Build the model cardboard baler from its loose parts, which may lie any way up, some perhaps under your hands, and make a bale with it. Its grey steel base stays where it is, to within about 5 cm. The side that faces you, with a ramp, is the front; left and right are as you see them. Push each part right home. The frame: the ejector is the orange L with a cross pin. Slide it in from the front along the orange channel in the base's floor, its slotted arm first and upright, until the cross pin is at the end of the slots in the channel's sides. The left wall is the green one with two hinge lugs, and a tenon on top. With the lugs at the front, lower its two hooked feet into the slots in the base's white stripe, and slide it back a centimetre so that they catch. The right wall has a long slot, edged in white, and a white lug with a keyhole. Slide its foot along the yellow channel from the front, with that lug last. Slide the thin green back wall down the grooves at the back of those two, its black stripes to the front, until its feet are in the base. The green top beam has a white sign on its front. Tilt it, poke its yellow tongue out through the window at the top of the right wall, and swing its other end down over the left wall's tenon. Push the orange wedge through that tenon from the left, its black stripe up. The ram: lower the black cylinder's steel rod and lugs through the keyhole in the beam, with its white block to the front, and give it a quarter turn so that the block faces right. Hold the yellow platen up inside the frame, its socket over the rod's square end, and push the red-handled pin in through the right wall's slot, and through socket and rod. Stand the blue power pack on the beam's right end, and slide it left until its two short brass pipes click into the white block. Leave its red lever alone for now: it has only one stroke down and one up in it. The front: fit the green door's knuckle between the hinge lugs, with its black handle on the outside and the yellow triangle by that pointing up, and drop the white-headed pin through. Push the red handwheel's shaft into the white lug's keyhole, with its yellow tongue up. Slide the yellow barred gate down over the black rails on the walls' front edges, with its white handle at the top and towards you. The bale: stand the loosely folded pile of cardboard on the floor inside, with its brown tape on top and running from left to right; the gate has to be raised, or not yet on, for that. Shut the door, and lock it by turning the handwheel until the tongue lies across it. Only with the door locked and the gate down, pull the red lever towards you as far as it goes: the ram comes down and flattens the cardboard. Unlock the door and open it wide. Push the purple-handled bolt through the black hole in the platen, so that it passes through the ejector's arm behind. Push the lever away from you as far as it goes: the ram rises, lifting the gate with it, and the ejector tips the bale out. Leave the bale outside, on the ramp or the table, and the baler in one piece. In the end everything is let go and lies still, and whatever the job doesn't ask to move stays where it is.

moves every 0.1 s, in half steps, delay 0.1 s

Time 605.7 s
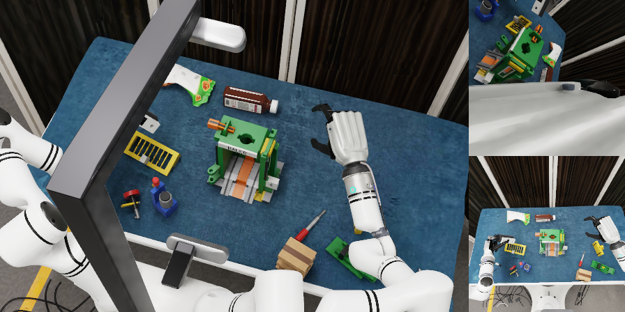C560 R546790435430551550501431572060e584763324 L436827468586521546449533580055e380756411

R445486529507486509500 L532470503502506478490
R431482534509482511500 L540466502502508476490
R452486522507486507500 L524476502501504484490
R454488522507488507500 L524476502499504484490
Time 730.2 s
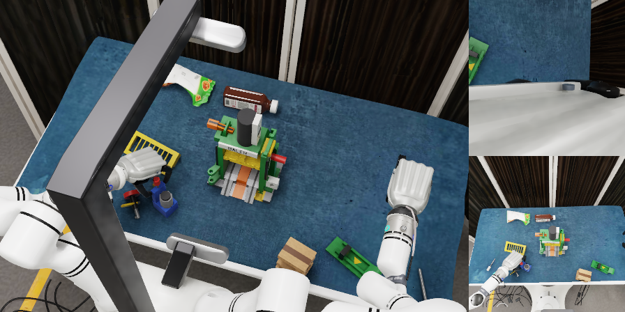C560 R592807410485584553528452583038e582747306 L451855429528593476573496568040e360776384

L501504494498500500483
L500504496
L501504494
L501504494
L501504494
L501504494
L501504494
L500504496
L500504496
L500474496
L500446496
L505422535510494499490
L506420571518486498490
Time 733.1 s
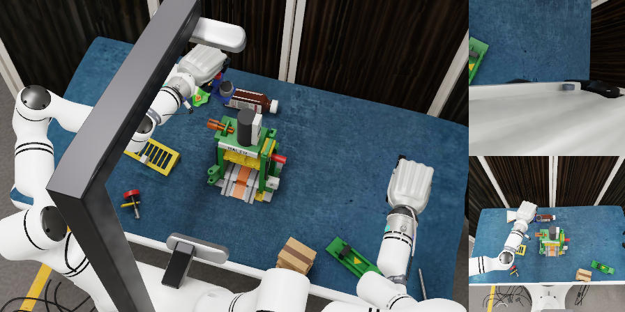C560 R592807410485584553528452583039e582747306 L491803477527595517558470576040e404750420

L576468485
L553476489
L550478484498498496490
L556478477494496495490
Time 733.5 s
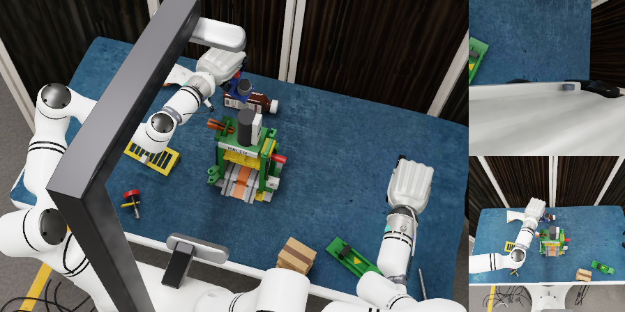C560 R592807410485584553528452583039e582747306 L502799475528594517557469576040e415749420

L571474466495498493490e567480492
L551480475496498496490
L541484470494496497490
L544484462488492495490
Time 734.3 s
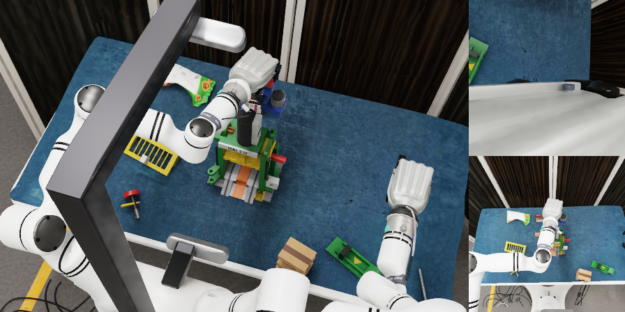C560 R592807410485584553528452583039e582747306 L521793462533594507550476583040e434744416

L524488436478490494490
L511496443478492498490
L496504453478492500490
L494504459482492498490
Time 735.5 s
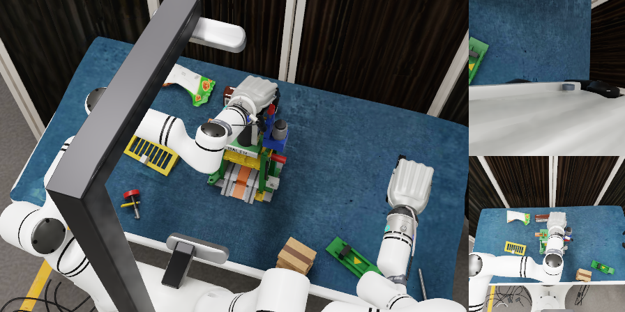C560 R592807410485584553528452583039e582747306 L521797444534593486540499591040e441742413

L502510498
L502504498
hold
hold
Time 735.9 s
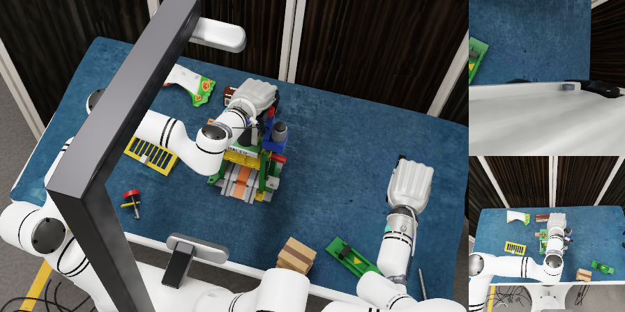C560 R592807410485584553528452583039e582747306 L521799444534593486540500591040e440743414

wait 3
L500504500500506498490
L502510500500510496490
L498512504500510496490
L498512504502510496490
L500510504502506498490
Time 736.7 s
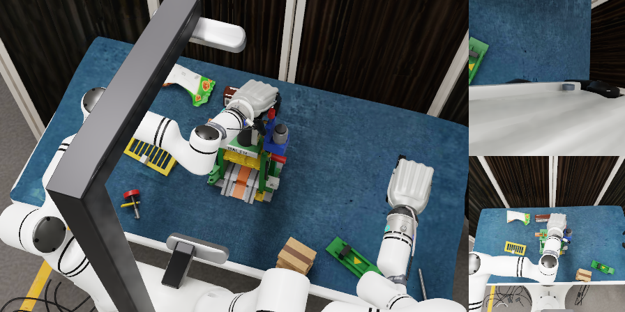C560 R592807410485584553528452583039e582747306 L522801444535592484546498589040e437745415

L498510502
L500508500
L498510500
L500510500
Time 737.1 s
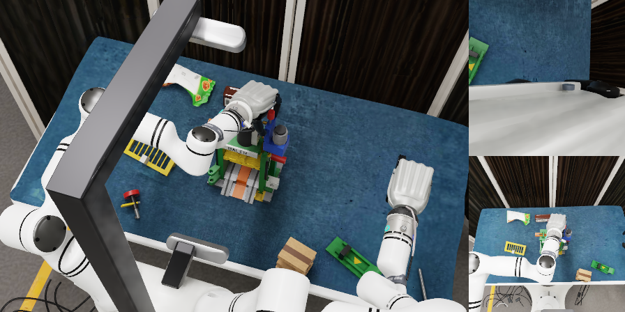C560 R592807410485584553528452583039e582747306 L522803445535592484548497588040e436746416

L498510502
L498508500
L498506500
L500504498
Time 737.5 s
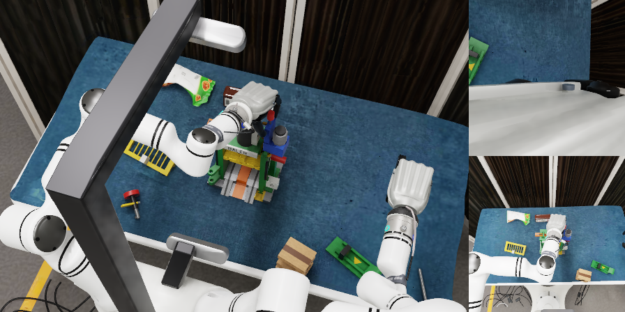C560 R592807410485584553528452583039e582747306 L522804445535592484548497588040e436747416

L498504500
L498504500
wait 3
L500504498
L500506498
L500508498
L498508498
L500500500
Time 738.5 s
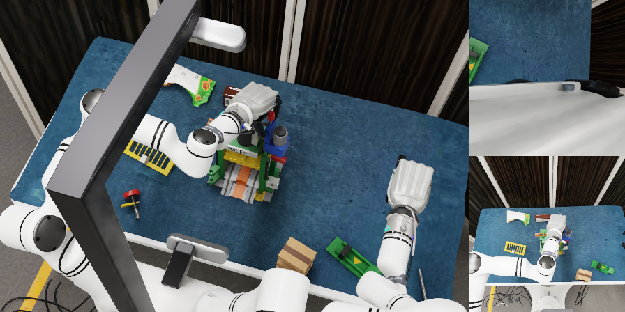C560 R592807410485584553528452583039e582747306 L522804445536592484548497588040e436747416

hold
hold
hold
hold
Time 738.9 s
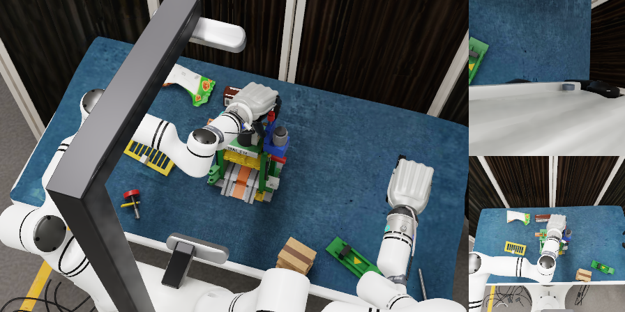C560 R592807410485584553528452583039e582747306 L522804445535592484548497588040e436747416

L498500500
L496500502
L494500503
L500500500
L500500500
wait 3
L498500502
L498500504496500502490
L498500504498500500490
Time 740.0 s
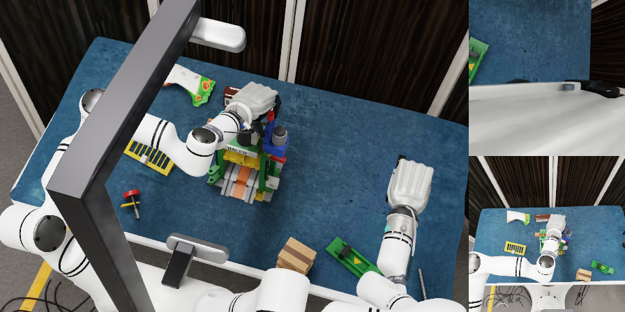C560 R592807410485584553528452583039e582747306 L522804445535592483548498588040e436747416

L498500502502500498490
L498500500
L496500500504500498490
L496500500502498500490
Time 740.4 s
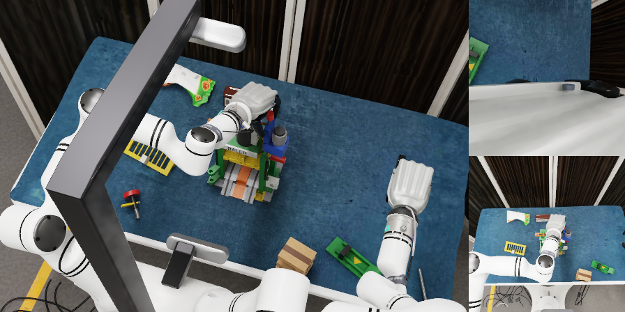C560 R592807410485584553528452583039e582747306 L521804445536592484548497588040e435747416

L496500500498500502490
hold
hold
L498502502
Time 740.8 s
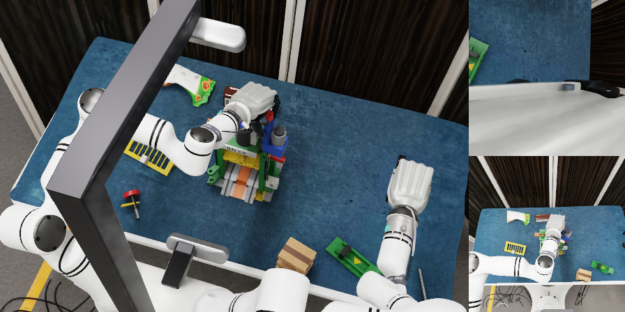C560 R592807410485584553528452583039e582747306 L521804445535592483548497588040e435747416

L498502502502498500490
L500502504
L500502504
L496502504
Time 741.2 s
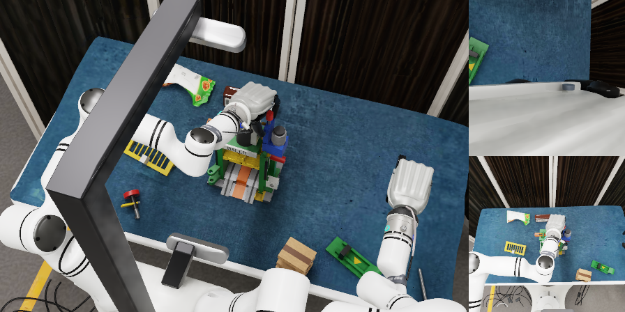C560 R592807410485584553528452583039e582747306 L521804445536592484548497588040e435747416

L493502505
L491500505
L491500505
L489502505
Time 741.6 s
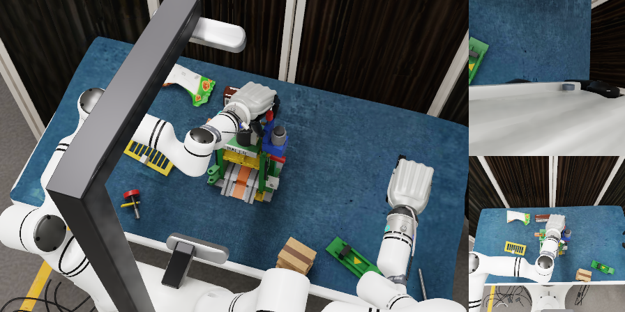C560 R592807410485584553528452583039e582747306 L521804445536592484548497588040e435747417

L489502505
L491502505
L500500500500500500490
hold
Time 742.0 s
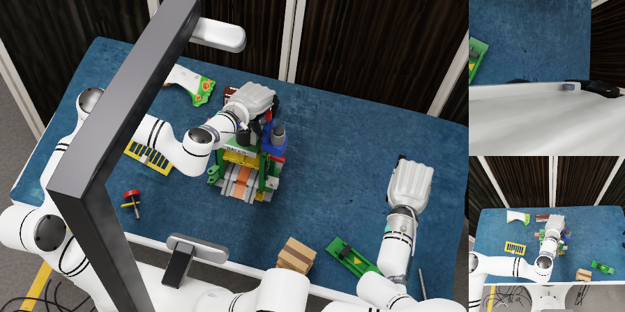C560 R592807410485584553528452583039e582747306 L520804445536592484548497588040e434747417

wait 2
L496500502
L494500503
L492500503
L492500503
L489500505
L489500505
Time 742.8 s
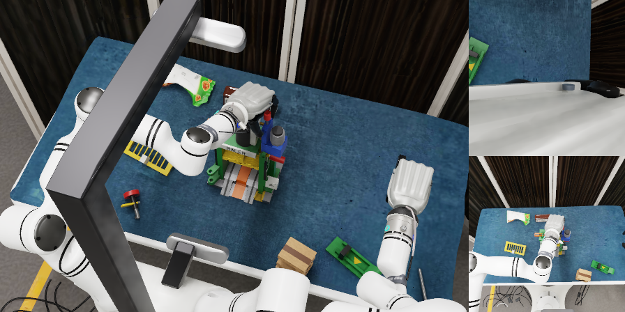C560 R592807410485584553528452583039e582747306 L520804445536592483549497587040e433747417

L491500505
L493500505
L493500505
L493500505
L493500505
L493500505
L494500503
L496500504
L496500504504498500490
L498502502506496501490
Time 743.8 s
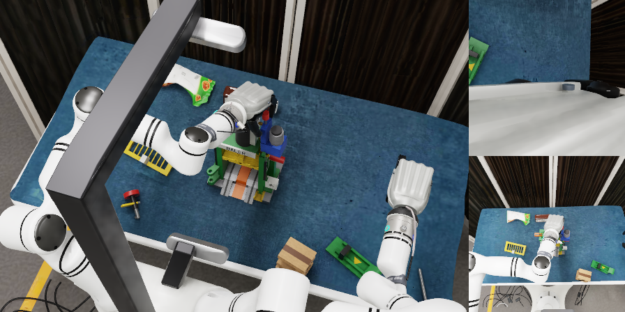C560 R592807410485584553528452583039e582747306 L519804445536592483549496587040e433747417

L500502500508496501490
L502500498508498501490
L504498498508498501490
L504498498508498501490
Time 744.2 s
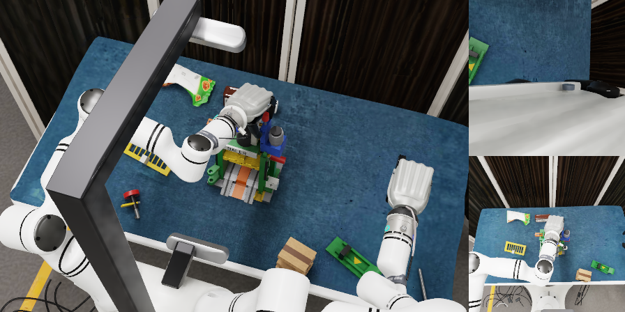C560 R592807410485584553528452583039e582747306 L519805445536592488547493588040e435748417

L504498500506500499490
hold
hold
hold
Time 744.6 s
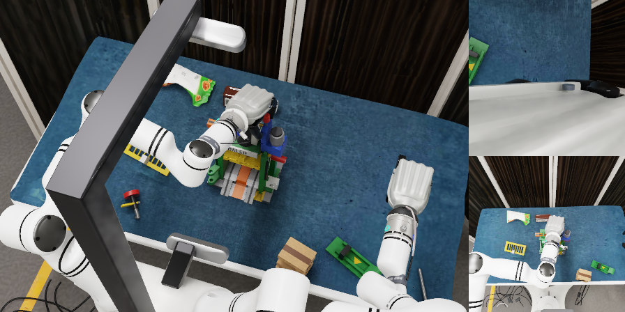C560 R592807410485584553528452583039e582747306 L520805444536593490547491588040e436748416

hold
hold
hold
L502498502500500502490
L500498502498500502490
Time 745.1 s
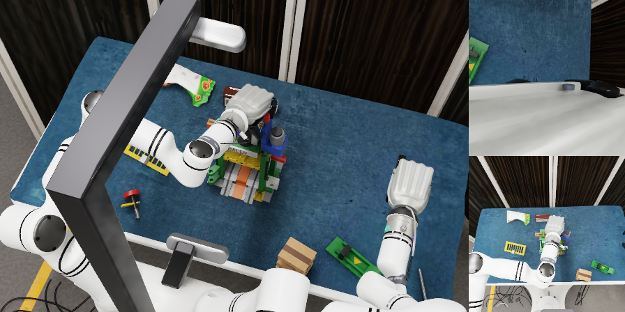C560 R592807410485584553528452583039e582747306 L520805444536593491547491588040e436748416

L500500504496500502490
L500500504494500501490
hold
hold
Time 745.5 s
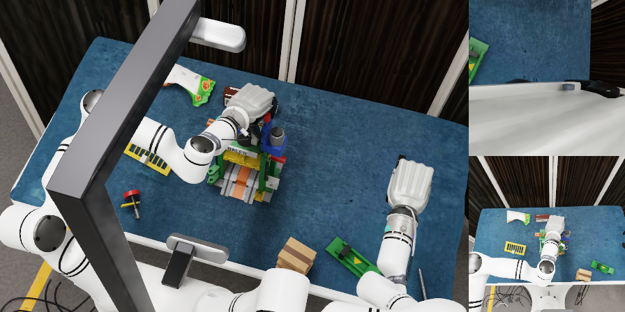C560 R592807410485584553528452583039e582747306 L520805445535593488547494588040e436748416

hold
hold
L498498500
L498498502
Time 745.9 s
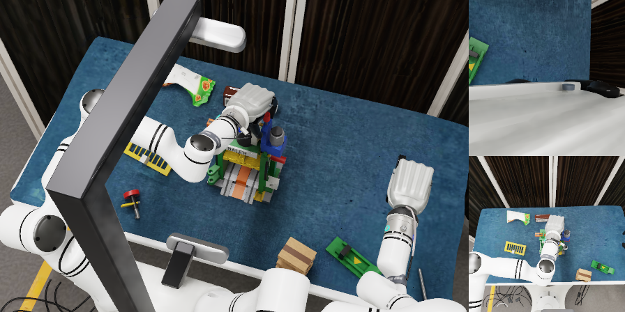C560 R592807410485584553528452583039e582747306 L520805445535593488547494588040e436748416

L496500502
hold
L496500502
L494500501
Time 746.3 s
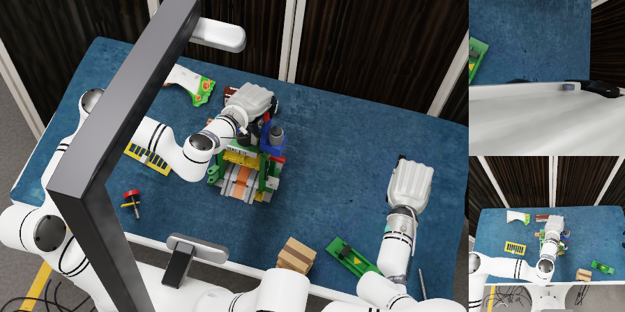C560 R592807410485584553528452583039e582747306 L519805445535593488547494588040e435748416

L492500503
L492500503
L492502503
L492500501
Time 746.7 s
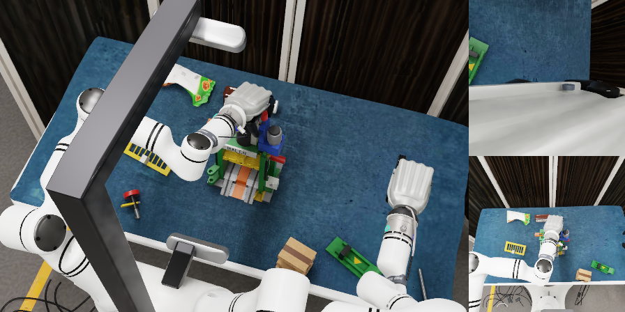C560 R592807410485584553528452583040e582747306 L518805445535593488547494588040e434747417

L492500503
L492500503
L491502505
L489502505
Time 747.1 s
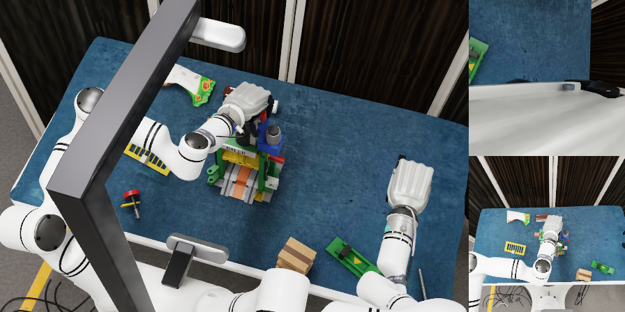C560 R592807410485584553528452583040e582747306 L518804445535593487548494588040e433747417

L489502505
L500500500500500500490
hold
hold
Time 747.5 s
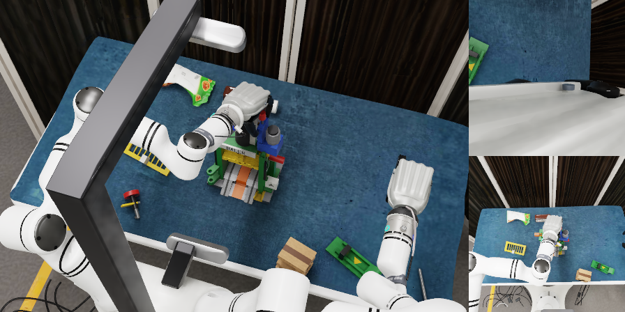C560 R592807410485584553528452583040e582747306 L517804445536592487548494588040e433747417

hold
L498500502502498502490
L496500502504494504490
L494500501502496502490
L494502503
L491502505
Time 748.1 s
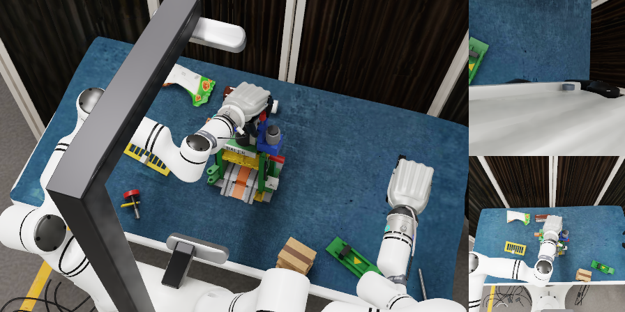C560 R592807410485584553528452583040e582747306 L517804445535593488546494588040e434747417

L492500503
L491500505
L500500500
L500500500500500500490
